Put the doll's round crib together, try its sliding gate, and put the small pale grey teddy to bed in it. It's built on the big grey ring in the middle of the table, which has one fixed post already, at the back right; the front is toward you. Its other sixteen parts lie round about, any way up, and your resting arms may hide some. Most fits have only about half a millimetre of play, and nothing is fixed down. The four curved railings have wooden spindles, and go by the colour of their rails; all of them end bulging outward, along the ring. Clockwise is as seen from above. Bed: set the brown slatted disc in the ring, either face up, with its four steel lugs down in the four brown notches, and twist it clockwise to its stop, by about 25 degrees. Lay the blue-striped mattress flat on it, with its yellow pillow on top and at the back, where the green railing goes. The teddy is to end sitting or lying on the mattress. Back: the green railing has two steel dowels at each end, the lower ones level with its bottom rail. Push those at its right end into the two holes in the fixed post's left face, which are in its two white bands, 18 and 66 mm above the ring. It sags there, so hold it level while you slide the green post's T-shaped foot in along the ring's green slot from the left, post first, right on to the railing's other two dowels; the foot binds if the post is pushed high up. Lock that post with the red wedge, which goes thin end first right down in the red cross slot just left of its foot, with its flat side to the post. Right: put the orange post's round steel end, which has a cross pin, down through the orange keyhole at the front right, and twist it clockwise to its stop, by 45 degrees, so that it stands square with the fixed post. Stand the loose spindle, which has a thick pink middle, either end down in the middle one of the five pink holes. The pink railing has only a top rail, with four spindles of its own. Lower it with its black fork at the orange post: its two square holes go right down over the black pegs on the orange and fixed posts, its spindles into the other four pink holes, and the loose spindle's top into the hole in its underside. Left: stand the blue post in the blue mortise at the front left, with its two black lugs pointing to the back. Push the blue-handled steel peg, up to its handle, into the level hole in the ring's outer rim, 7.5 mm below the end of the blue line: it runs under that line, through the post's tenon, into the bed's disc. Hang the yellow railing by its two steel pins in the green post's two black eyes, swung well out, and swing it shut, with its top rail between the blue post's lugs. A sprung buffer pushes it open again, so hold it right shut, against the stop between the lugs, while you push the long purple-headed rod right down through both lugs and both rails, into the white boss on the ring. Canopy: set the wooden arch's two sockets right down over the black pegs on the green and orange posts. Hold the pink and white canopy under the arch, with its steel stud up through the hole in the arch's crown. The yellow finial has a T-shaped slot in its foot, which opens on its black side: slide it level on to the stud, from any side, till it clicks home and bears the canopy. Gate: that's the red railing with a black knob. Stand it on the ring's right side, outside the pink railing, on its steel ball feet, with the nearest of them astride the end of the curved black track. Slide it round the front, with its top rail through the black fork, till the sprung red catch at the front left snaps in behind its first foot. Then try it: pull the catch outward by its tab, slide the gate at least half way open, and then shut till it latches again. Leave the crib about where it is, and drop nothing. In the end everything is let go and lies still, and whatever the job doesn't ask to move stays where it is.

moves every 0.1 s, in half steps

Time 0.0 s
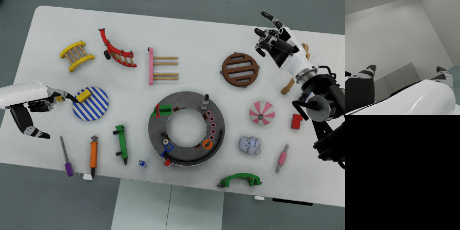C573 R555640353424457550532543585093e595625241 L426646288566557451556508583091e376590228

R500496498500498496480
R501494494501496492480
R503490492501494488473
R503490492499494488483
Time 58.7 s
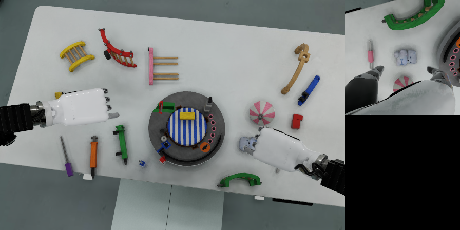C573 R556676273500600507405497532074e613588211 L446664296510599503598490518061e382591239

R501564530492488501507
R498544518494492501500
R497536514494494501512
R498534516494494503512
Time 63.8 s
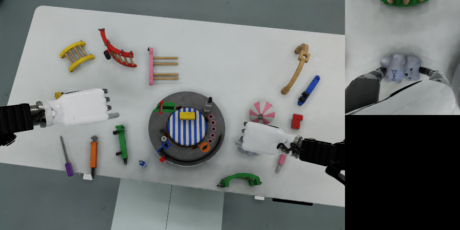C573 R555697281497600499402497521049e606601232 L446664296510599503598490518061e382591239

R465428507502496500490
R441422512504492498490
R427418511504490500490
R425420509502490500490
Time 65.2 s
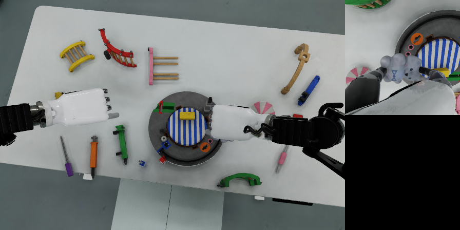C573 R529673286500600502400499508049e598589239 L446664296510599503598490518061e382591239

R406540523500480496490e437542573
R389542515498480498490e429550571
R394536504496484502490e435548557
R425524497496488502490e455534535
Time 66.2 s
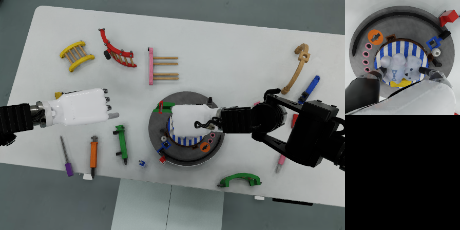C573 R508681289500600501400500495049e585599252 L446664296510599503598490518061e382591239

R500512500
R498512500
R500514500
R500514502
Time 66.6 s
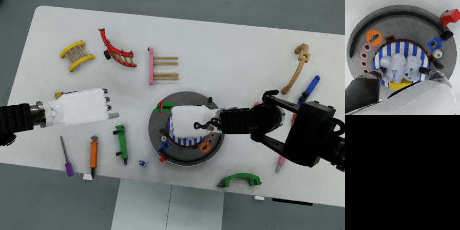C573 R508683289500600501400500494049e584600252 L446664296510599503598490518061e382591239

R500514500
R500514500
R500516500
R500510500e490496505
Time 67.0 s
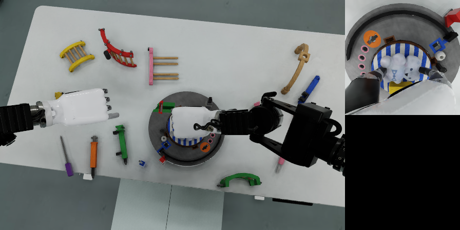C573 R508686289500600501400500495049e584602253 L446664296510599503598490518061e382591239

Re492492503
hold
hold
hold
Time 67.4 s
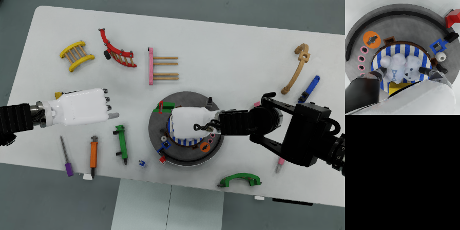C573 R508686289500600501400500495049e583601253 L446664296510599503598490518061e382591239

R500498502500498500537
R500500502500498500537
R500500500500500500528
R500500498500500500506
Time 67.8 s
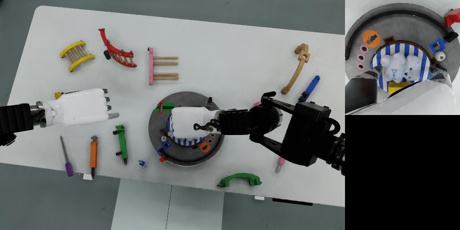C573 R508686289500600501400500494077e583601253 L446664296510599503598490518061e382591239

hold
hold
hold
R502484502
R500466502
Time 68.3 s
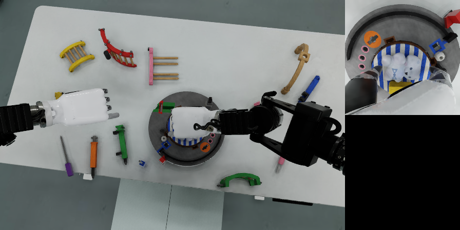C573 R508684289500600500400500494077e583600253 L446664296510599503598490518061e382591239

R500458500500500500491
R500460498500498500491
R503470492500500500480
R503476490502500500484
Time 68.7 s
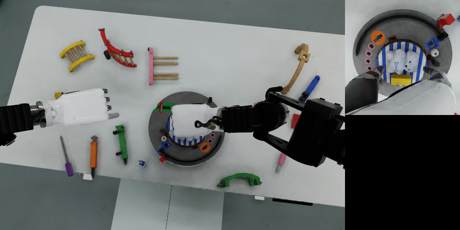C573 R508678288501600500400501493064e584596252 L446664296510599503598490518061e382591239

R503480490502500500477
R503482492500500502485
R503484490500500502478
R503486490500500500485e501478494
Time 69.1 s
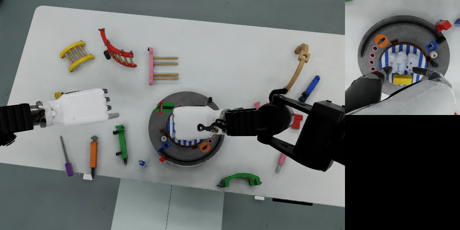C573 R509675286500600500400500493028e586593250 L446664296510599503598490518061e382591239

R499490494500500500493e498480496
R500496500
hold
hold
R496498496498500502500e504504498
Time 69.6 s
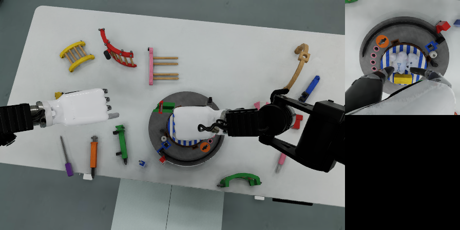C573 R509674285500600500400500494025e586592250 L446664296510599503598490518061e382591239

R491500491495504509500e510512497
R484500483491510515500e521526492
R482500478486518521500e531538487
R479498474481524528500e538550480
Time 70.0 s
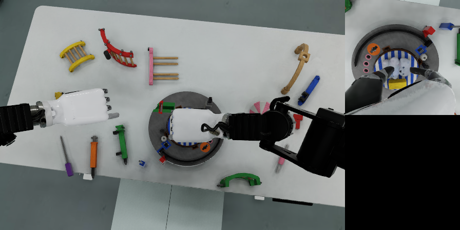C573 R505673282488599494401488503024e590597248 L446664296510599503598490518061e382591239

R485496473477528530500e545560471
R491492475475532531500e548566461
R502490480473538533500e551566451
R514492483471542531500e552566439
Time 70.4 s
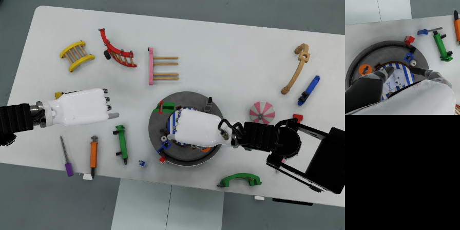C573 R503670278463591483409469529024e600609240 L446664296510599503598490518061e382591239

R531496487469544529500e551562429
R543498490470546525500e548554419
R557506490470548519500e544544411
R567512485469546515500e539534408
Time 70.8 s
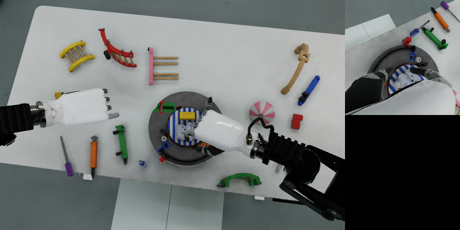C573 R511669277443579480430465562024e609619224 L446664296510599503598490518061e382591239

R576518480471544509500e535522404
R580522474472542505500e529508407
R579526466474538501500e523496411
R576528460474534497500e518486418
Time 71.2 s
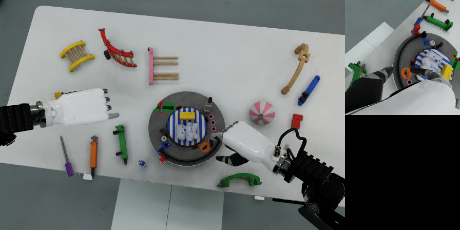C573 R525672273435574483452477585024e614621207 L446664296510599503598490518061e382591239

R570526457475530492500e513480428
R564526454479524490500e510474439
R554524455481518490500e507472449
R544520457483514492500e504474459
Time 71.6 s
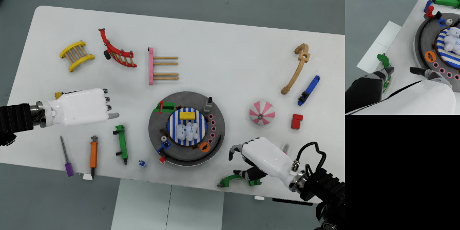C573 R537676265436575483466492594024e616617196 L446664296510599503598490518061e382591239

R533514465485510491500e503478470
R525512471489508493500e502482480
R514506483494504497500e501488488
R507504491e499494494
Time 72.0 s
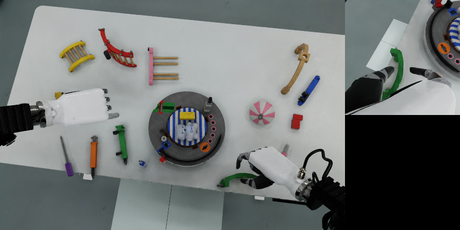C573 R541678261438576481470499595024e616614192 L446664296510599503598490518062e382591239

hold
hold
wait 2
R496510498
R492516497
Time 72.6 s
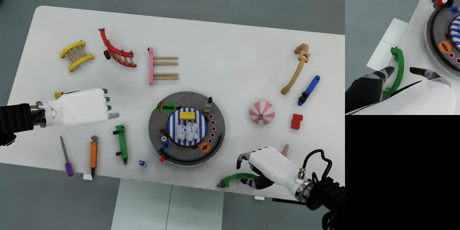C573 R541679260439577481470499595024e616614191 L446664296510599503598490518062e382591239

R487518495
R490514497
R492512499
R492514499
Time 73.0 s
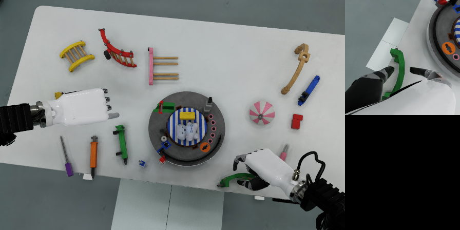C573 R539682260439577481470500595024e615618192 L446664296510599503598490518062e382591239

R492514499
R494508499
R496506500
R496506500
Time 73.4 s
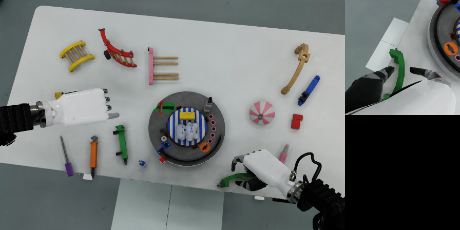C573 R538683259439577481470500595024e615619192 L446664296510599503598490518062e382591239

R496504500500502500476
R498502500500502500476
R496500500500500500495
R498500500500500500495
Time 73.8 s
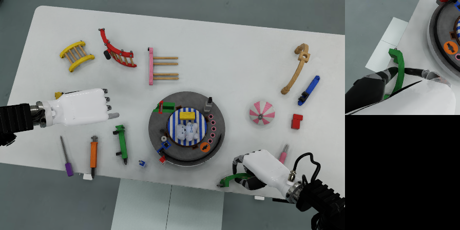C573 R538684260439577481470500596008e615620192 L446664296510599503598490518062e382591239

R498500500500500500495
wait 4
R495472507500500502495
R489444515
R478426546500502504495
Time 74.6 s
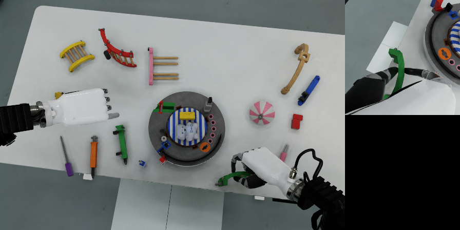C573 R536677261437575480471502596008e615620195 L446664296510599503598490518062e382591239

R467424570499504506495
R456418583501506508495
R452416585501504508495
R452416583501504510495
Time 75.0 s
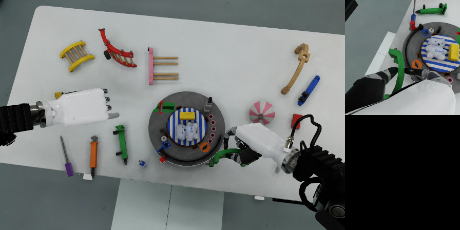C573 R529665274434572480475504597008e612626207 L446664296510599503598490518062e382591239

R452414583501504510495
R452416581499504508495e472472601
R451418579499504508495e475438597
R456416583499506508495
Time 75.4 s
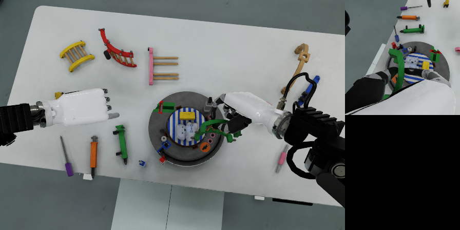C573 R519648291428566480478506597008e606621228 L446664296510599503598490518062e382591239

R458416583499506508495
R475446551
R490478519
hold
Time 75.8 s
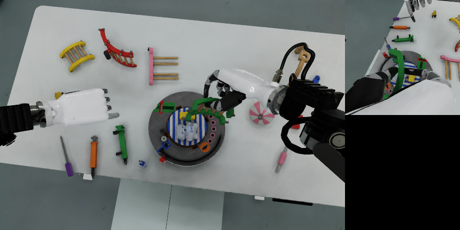C573 R515640299426564481480505598008e602613237 L446664296510599503598490518062e382591239

hold
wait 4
R492500501e496496504
R468504505496496502495e484488520
R441512510494494503495e468474539
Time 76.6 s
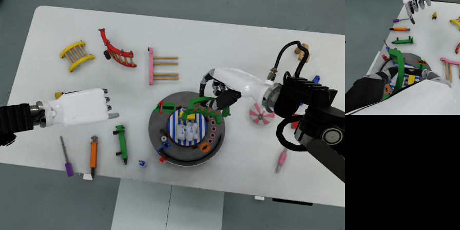C573 R511640301425563480479507598008e600611239 L446664296510599503598490518062e382591239

R421518518496494498495e451460553
R418524524497496494495e439446558
R425526532503498490495e431436555
R442524542508500483495e428434545
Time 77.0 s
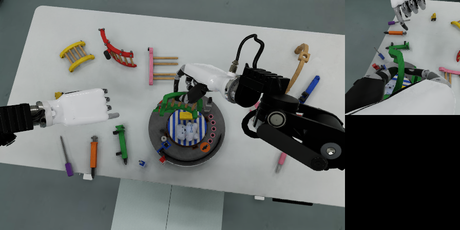C573 R496646306428566478479509597008e589602249 L446664296510599503598490518062e382591239

R458518546512502483495e431436535
R474510543515502485495e444448522
R489504527511502489495e465466511
R495500511506500495495e484486504
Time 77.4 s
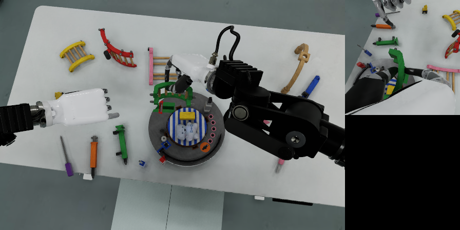C573 R492648313434573485481503598008e579593254 L446664296510599503598490518062e382591239

hold
hold
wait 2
R509524513502502498495e498514504
R530578539505504493495e497548510
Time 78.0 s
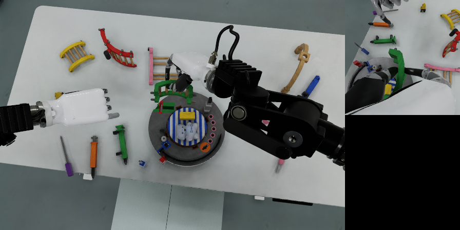C573 R493651316435575488481500598008e579594254 L446664296510599503598490518062e382591239

R547628548505504489495e495578511
R541620530501502492495e497570506
R519562506e498536502
R502516500
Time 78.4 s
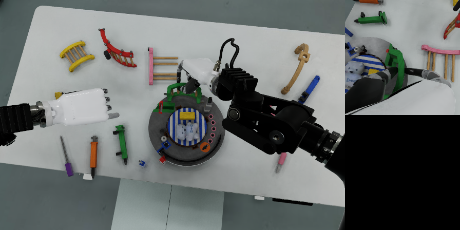C573 R499668322438578490483499598008e578604255 L446664296510599503598490518062e382591239

hold
hold
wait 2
R499502492
R501504488498502500495
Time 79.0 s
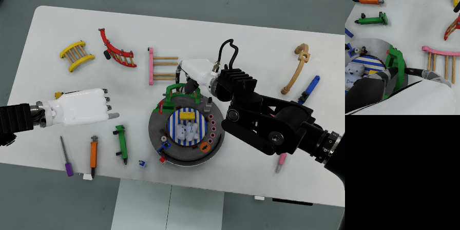C573 R498668321438578489482499598008e578605255 L446664296510599503598490518062e382591239

R503504490
R505504491
R505504487498502502495
R505504489
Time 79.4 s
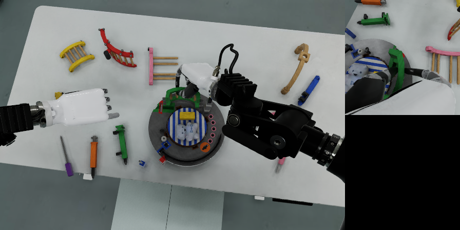C573 R498669318438577489483500599008e579605255 L446664296510599503598490518062e382591239

R507504493e502486498
R507504493e502482498
R512500497
R512500499
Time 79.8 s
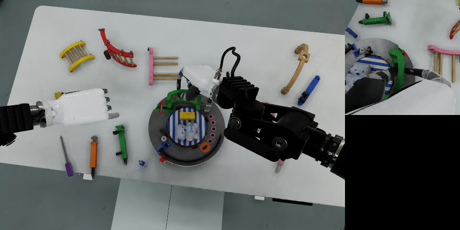C573 R499670317437577489483501599008e580603255 L446664296510599503598490518062e382591239

R514500501
R516502500
R518502500
R518502498
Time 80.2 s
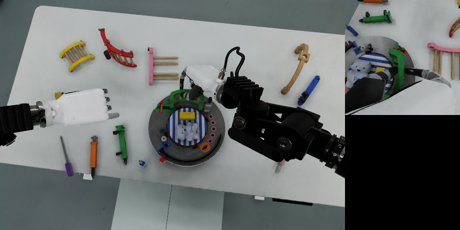C573 R502669317437577489483500599008e581602254 L446664296510599503598490518062e382591239

R512502499
R506502499e500490500
R504502500e498490500
R504502500
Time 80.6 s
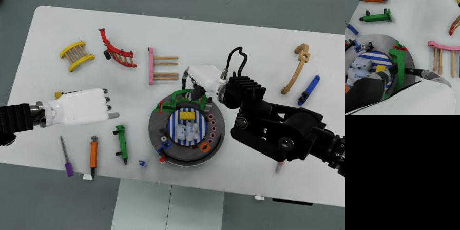C573 R503670317437577489484500599008e582601254 L446664296510599503598490518062e382591239

hold
hold
L500500500500500500484
L500500500500500500484
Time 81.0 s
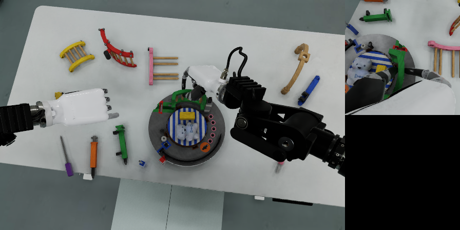C573 R503670317437577489484500599008e582601254 L446664296510599503598490518054e382591239

L500500500500500500492
hold
hold
hold
L500500500500500500482
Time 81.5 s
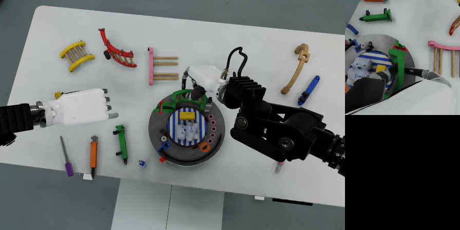C573 R503670317437577489484500599008e582601254 L446664296510599503598490518045e382591239

L500500500500500500482
L500500500500500500493
hold
hold
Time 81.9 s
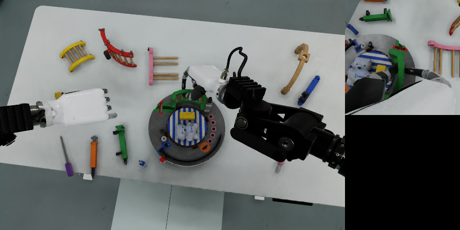C573 R503670317437577489484500599008e582601254 L446664296510599503598490518031e382591239

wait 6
Le500500500
L502500500498498498500e500502500
L506498499495496494500e500502500
L510498497493492491500e500502500
L514496497493490489500e498504498
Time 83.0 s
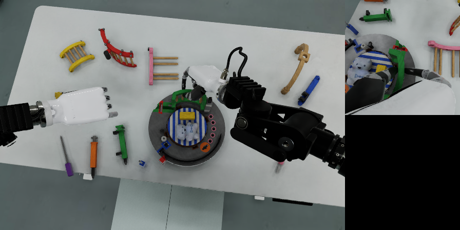C573 R503670317437577489484500599008e582601254 L447663296515599500596486522031e381592239

L518494496491488487500e498506498
L518494494486486483500e498506498
L518494494484484481500e498508500
L520492496482482482500e498508498
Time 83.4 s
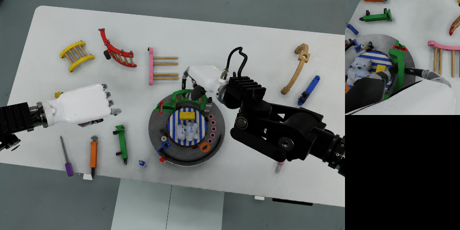C573 R503670317437577489484500599008e582601254 L451662295527596493591477534031e381593239

L520492496480480480500e498510500
L522492496478478478500e498510498
L520492498476476476500e498512498
L518494498475476474500e498512498
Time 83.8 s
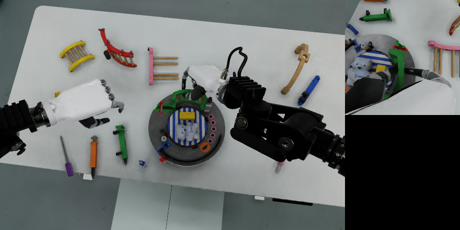C573 R503670317437577489484500599008e582601254 L455660295545588485579469553031e381595239

L516496498471474475500e498512498
L516494500469472473500e498512496
L512494501467470473500e496512496
L508498501465470473500e495514494
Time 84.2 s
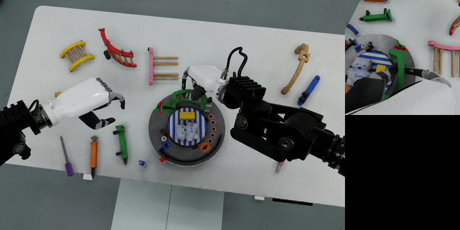C573 R503670317437577489484500599008e582601254 L458658295565573478559469575031e380597238

L506500501463470473500e495514494
L504504502461468472500e495514494
L502506500459468472500e495514492
L500508500457468472500e495516492
